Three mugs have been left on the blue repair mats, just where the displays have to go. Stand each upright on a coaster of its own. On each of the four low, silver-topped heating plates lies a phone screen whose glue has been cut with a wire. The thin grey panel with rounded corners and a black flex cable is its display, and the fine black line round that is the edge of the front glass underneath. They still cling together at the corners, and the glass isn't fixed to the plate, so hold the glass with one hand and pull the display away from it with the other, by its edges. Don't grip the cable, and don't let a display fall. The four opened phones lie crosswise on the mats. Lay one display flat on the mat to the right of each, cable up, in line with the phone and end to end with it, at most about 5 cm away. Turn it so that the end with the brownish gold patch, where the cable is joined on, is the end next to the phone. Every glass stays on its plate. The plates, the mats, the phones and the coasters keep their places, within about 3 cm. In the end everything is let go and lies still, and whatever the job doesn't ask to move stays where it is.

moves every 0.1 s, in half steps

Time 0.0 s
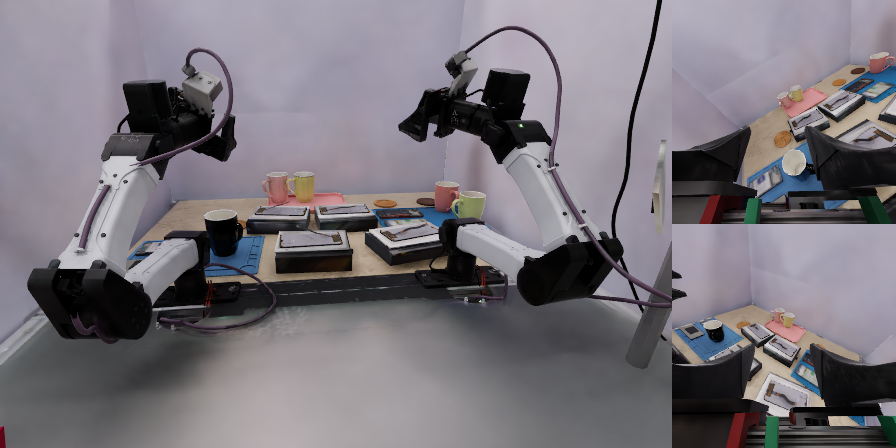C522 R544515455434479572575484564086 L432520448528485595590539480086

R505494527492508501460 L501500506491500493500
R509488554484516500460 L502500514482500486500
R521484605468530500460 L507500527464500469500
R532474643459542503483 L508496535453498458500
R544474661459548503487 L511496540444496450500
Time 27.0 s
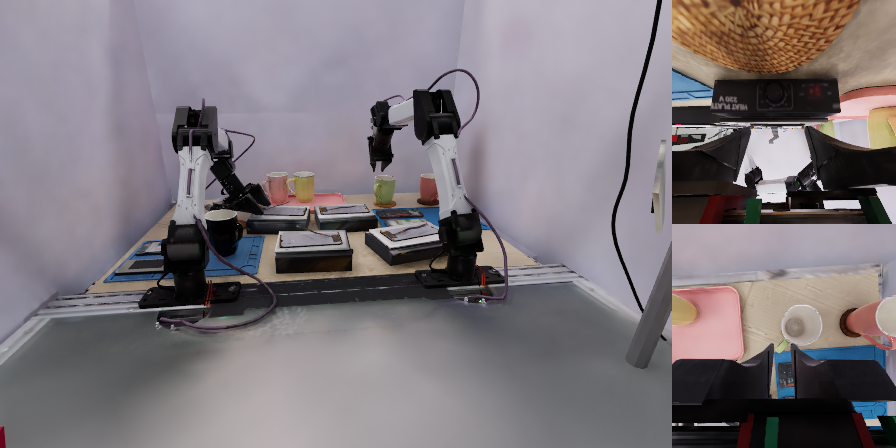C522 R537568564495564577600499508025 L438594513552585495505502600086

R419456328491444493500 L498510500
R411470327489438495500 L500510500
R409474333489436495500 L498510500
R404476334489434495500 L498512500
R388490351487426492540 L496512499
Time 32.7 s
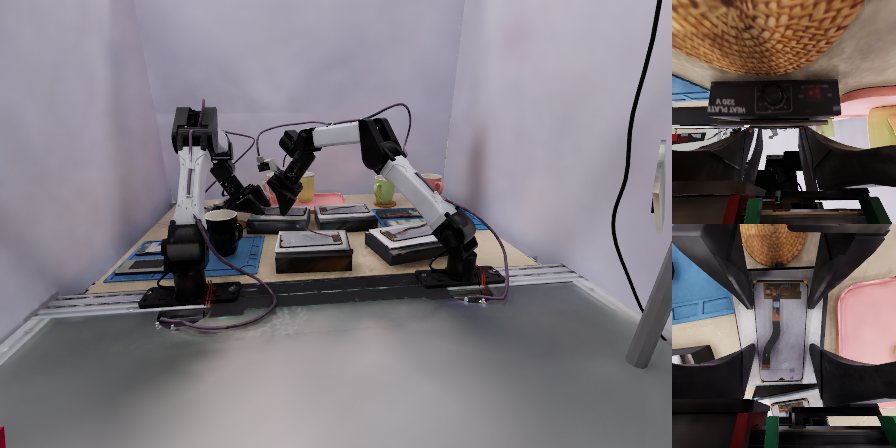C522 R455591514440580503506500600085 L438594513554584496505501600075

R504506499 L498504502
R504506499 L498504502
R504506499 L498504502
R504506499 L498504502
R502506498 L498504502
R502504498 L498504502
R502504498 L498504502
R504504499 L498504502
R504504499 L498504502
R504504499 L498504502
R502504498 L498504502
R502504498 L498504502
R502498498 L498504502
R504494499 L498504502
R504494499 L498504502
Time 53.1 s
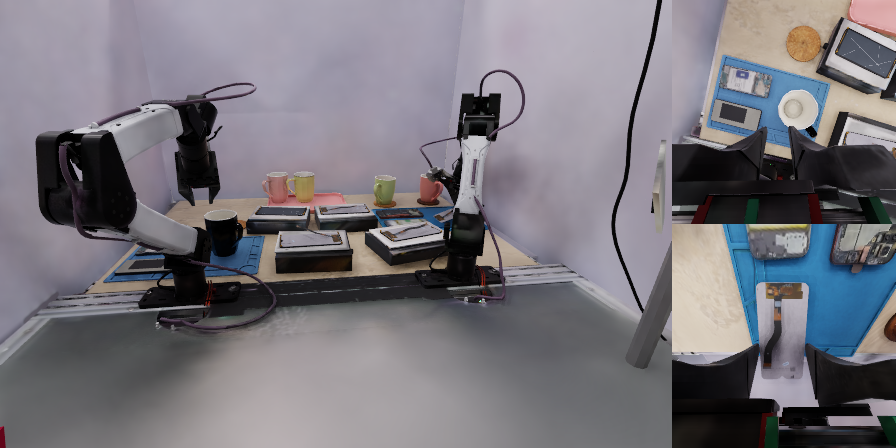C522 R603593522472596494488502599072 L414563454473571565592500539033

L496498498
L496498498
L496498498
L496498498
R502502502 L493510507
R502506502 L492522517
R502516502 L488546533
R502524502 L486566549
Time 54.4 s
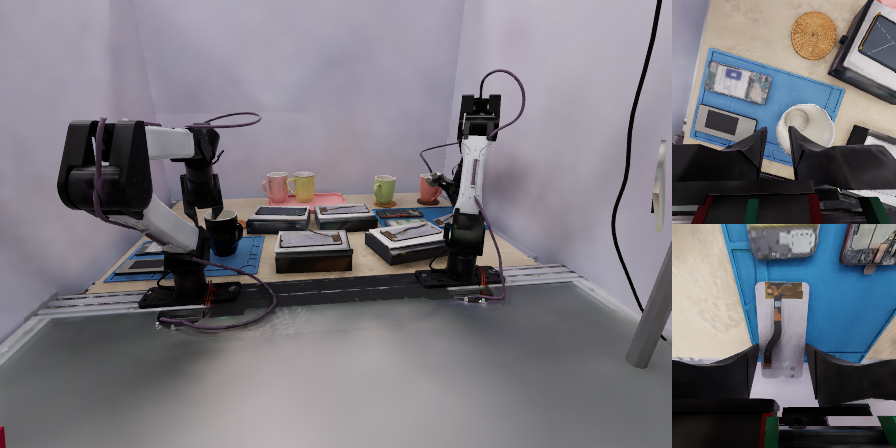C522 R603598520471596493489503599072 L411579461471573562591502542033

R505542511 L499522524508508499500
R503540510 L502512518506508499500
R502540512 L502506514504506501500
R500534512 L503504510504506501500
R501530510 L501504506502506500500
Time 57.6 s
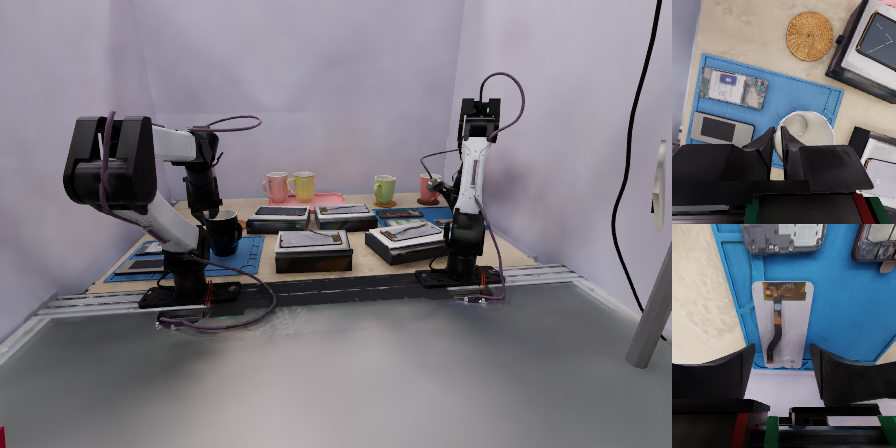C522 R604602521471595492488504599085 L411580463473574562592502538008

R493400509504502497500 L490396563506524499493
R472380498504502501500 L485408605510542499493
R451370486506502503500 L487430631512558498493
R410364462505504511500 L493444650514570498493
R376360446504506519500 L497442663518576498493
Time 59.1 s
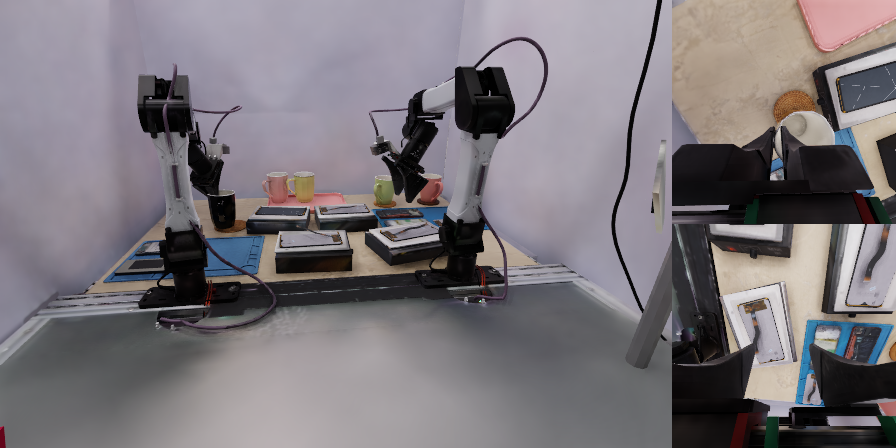C522 R542571480448584485482506598085 L401579516521576561595498470008

R332490424505510537500 L518444531517510494493
R330490424503512539500 L519438529517508494493
R328488424503512541500 L519440527517508494493
R324484427501514540500 L519442525515508496493
R368478459502514534500 L519446523513508496493
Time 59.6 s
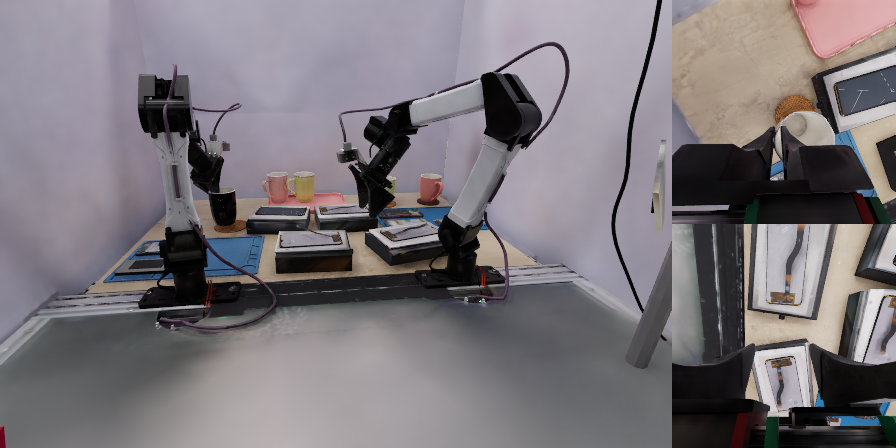C522 R515574459438577482478505597085 L401576518522573564595499468008

R412474497503518527500 L517460512508506497493
R452472526505520521500 L512480500
R472476529508514517500 L509496491
R479480522508510515500 L507500489
R481482520508506513500 L505498493
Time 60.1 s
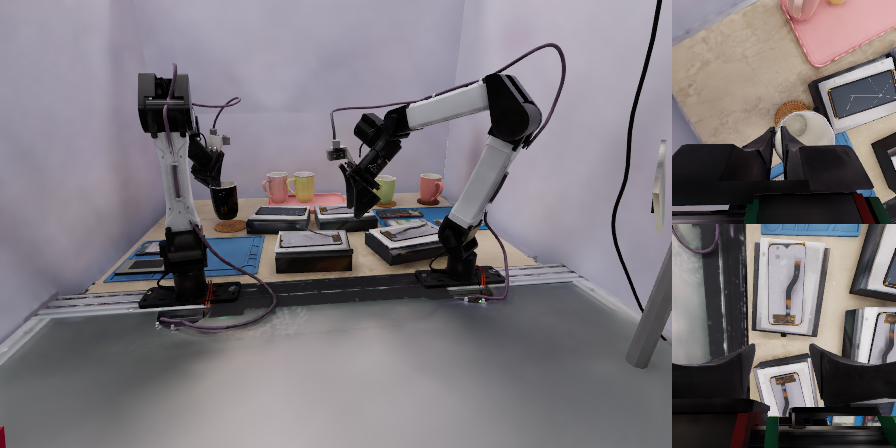C522 R508573458433573485484505599085 L402573520525572565594498466008

R484482518509504511500 L502496496
R486484514507502509500 L500494498
R491490511505500507500 L498494498
R495492505 L498496498
R498496502
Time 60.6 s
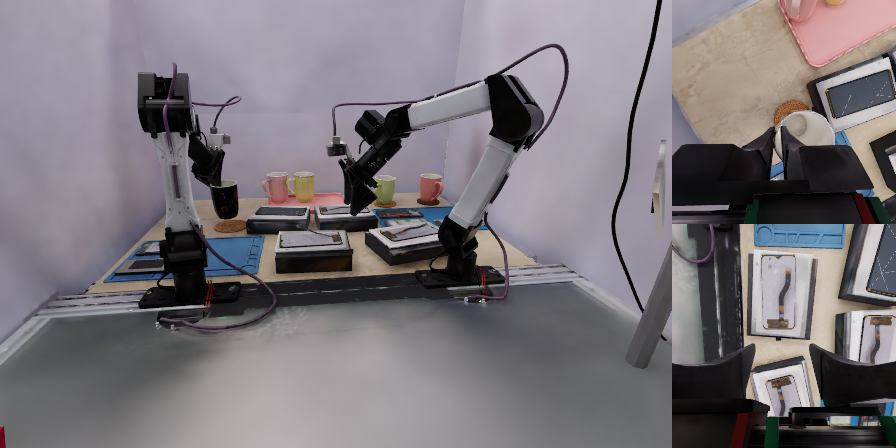C522 R506571461429570489486501599085 L403572519525571566594499466008

L496502499
L496506499
L496508499
L498508500
L498506500
L498506500
L498506500
L498516502
L498526504
L498534504
L495538505
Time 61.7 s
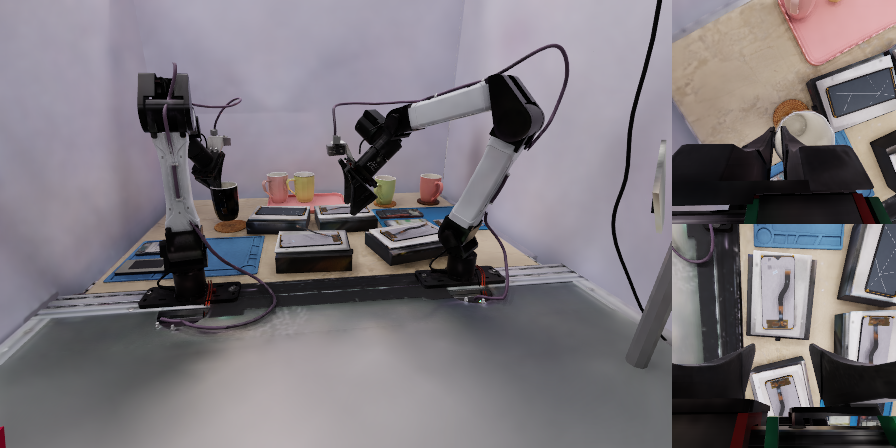C522 R506571461429570489485500599085 L403574518525572565594498466008

L495536509
L495532511
L495528511
L495528511
L495528509
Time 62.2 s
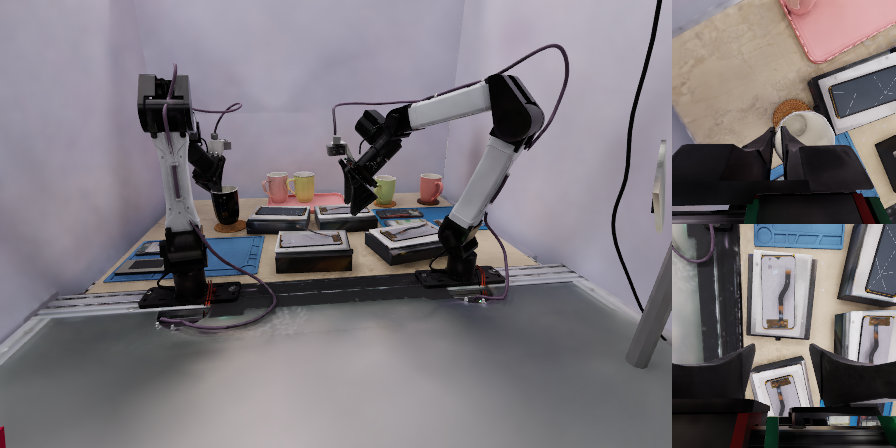C522 R506571461429570489485501599085 L403576519525571566594499466008

L495526509
L495526509
L495526509
L495526507
L495526505
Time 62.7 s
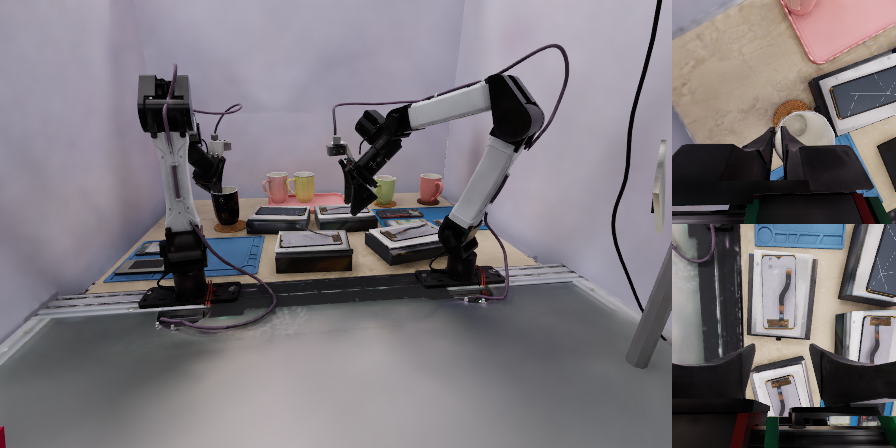C522 R506571460429570489485501599085 L403577519525571566594499466008

L495526505498498500519
L495524505498498500519
L495524507498498500517
L498526500
L501530494490500497500
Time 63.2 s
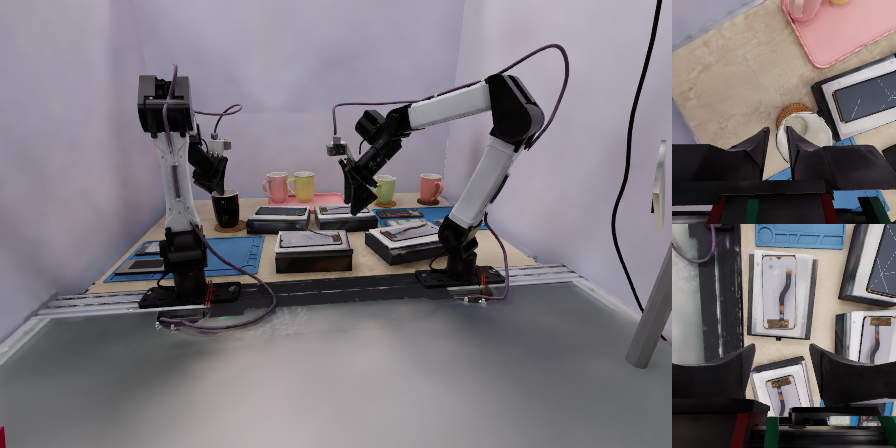C522 R506571460429570489485501599085 L402576521524569569594501466026

L501528490490500497500
L501518490492500497500
L503508492
L503502494
L501490490
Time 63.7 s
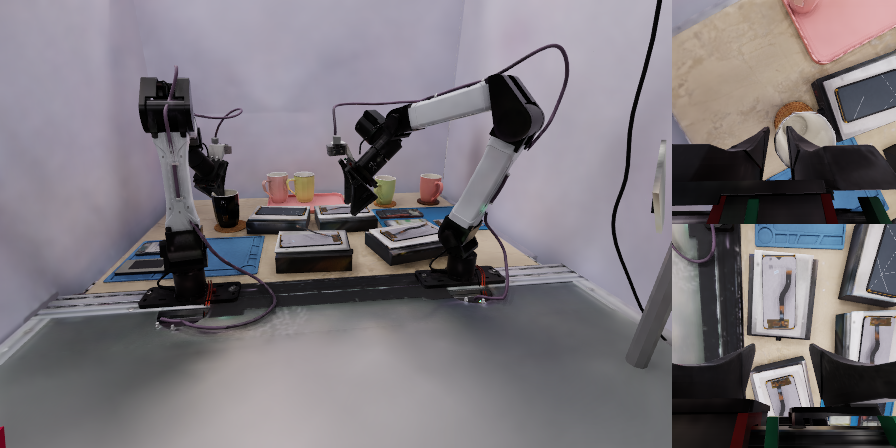C522 R506571460429570489485501599085 L402580520525571566594499466026

L500480488
L496458483
L496434483
L488404480506500503500
L483380478510500503500
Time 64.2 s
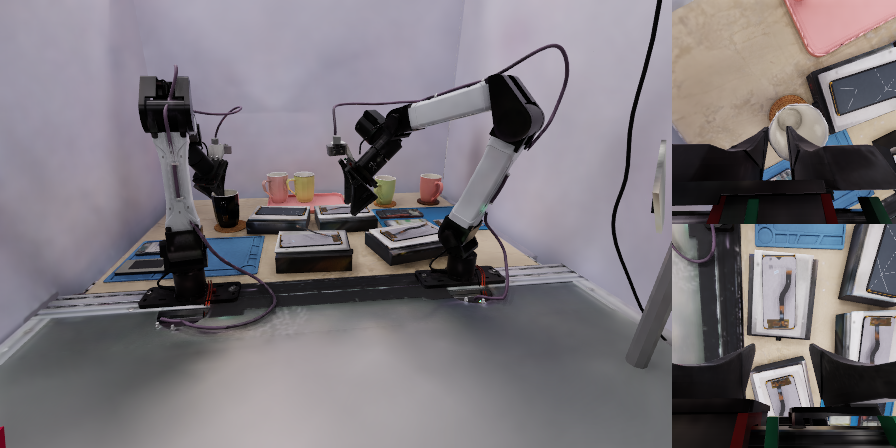C522 R506571460429570489485501599085 L403578517526574562594495467026

L489370460514506504540
L499372445514510502540
L543410417515530496540
L581444400517548490523
L611474387520560486518
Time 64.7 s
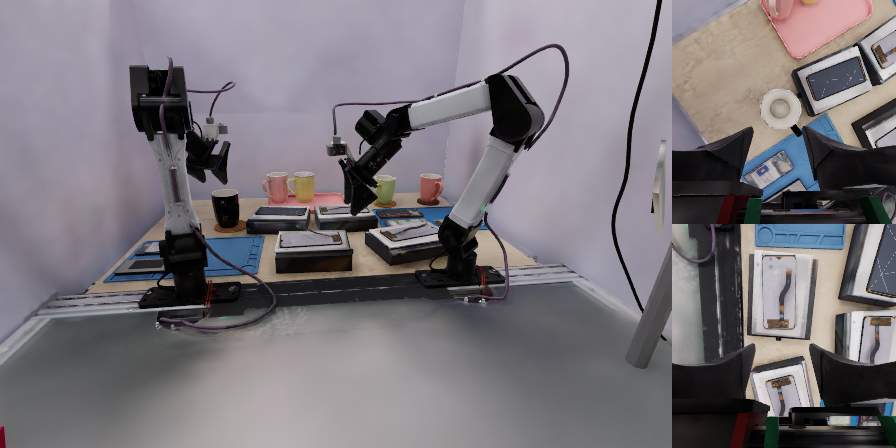C522 R506571460429570489485501599085 L408563505534570563590495457081

L626494381518566484508
L631496388520570484500
L633494394524572485500
L639496393524572483500
L637496389525572481500
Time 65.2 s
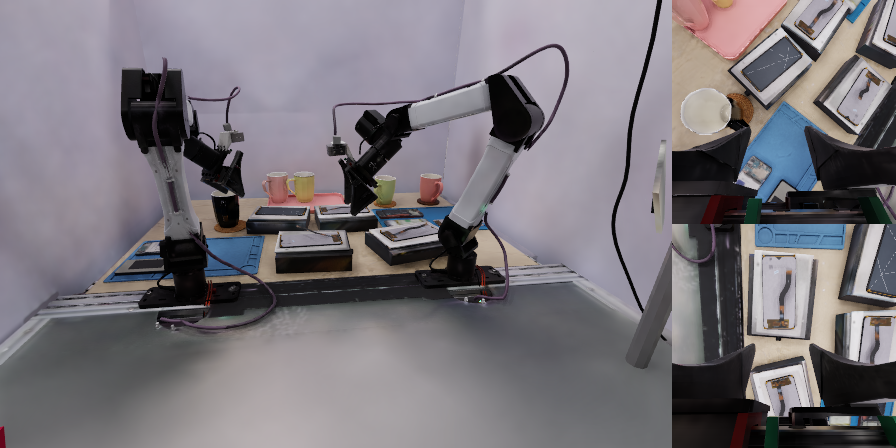C522 R506571460429570489485501599085 L430566484561561550568491427085

L636496386523570481500
L634496386523570479500
L632498386523568479500
L630500386521568478500
L613516402519556480500
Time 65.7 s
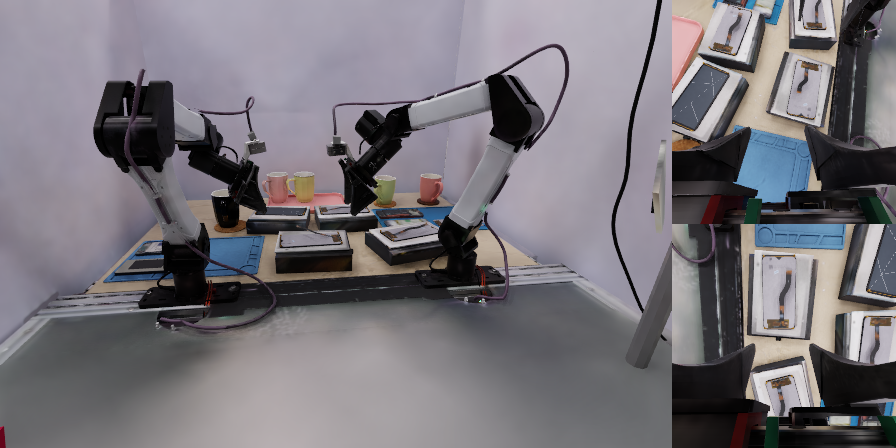C522 R506571460429570489485501599085 L455570461583551524532493406085

L598528424518544482500
L574548457516524486500
L561554482511512489500
L537544507511502491500
L522534521513498494500
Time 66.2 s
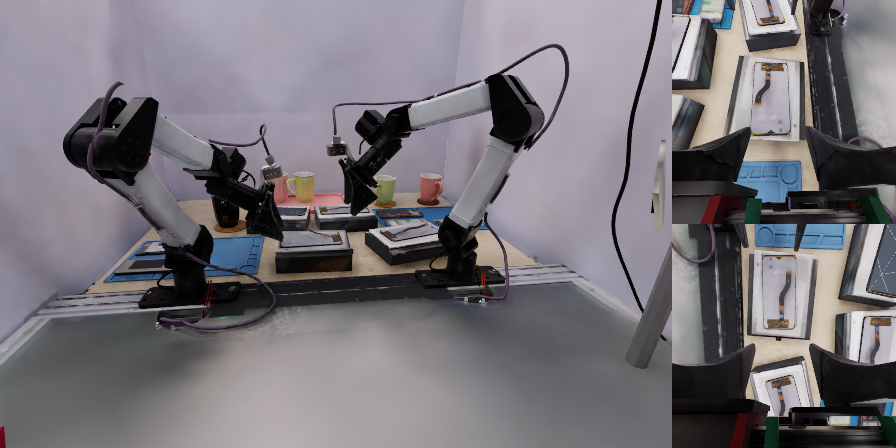C522 R506571460429570489485501599085 L467581449588546510515493401085

L508514529513494496500
L503504525512496498500
L501494520510496499500
L500494514508498499500
L499496510
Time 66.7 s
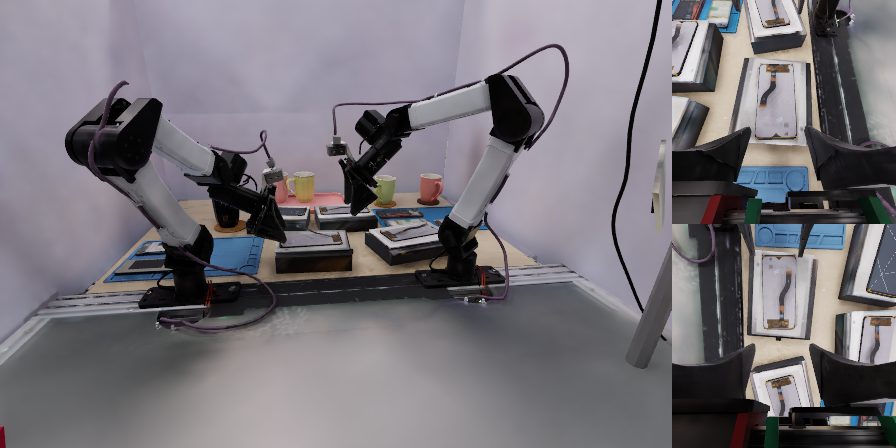C522 R506571460429570489485501599085 L469583452589544513516497401085

L499498508
L499500506
L499500504
hold
hold
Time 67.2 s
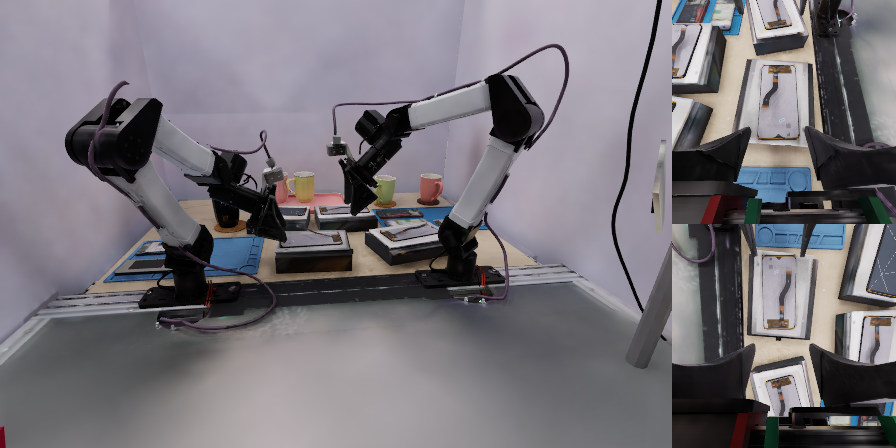C522 R506571460429570489485501599085 L469583453589543514516499401085

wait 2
R492504499 L500502498
R484506498 L502504498
R470514494 L506506499
R455520492 L510508501
R447526491 L512510502
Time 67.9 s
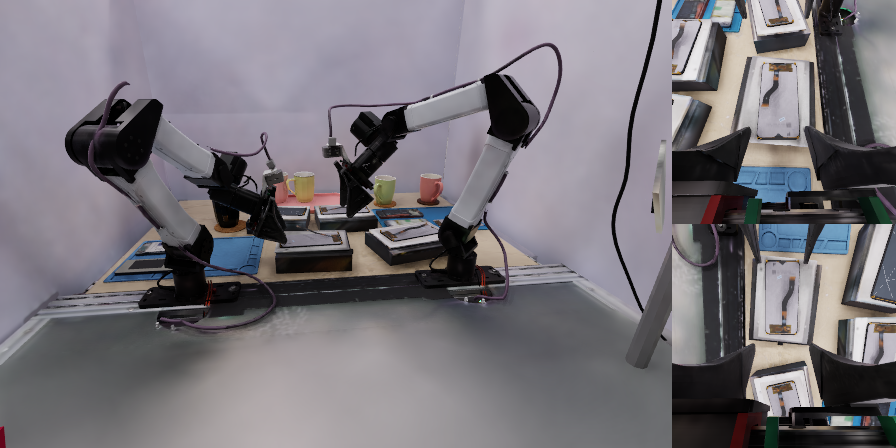C522 R502573458429569486483502599085 L469584453589544515517499402085

R446530497504506499500 L514512502
R445532501504508499500 L512510502
R447532501504508499500 L508504503
R447534501504508499500 L506502503
R447532501504508501500 L504504502
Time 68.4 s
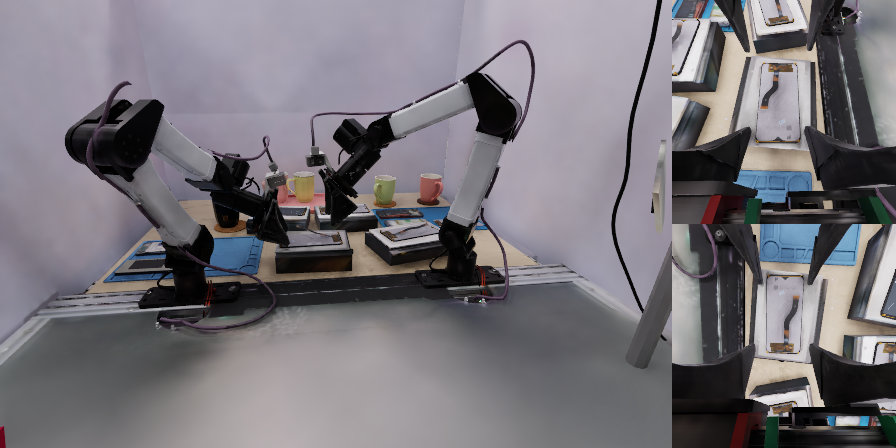C522 R493578456430570485482503598085 L470586453589543515518499402085

R453530502506508501500 L504508501
R459530503506506501500 L502510498
R473528507506506501500 L502510498
R483530508506506501500 L504510499
R493524509506506501500 L504510501
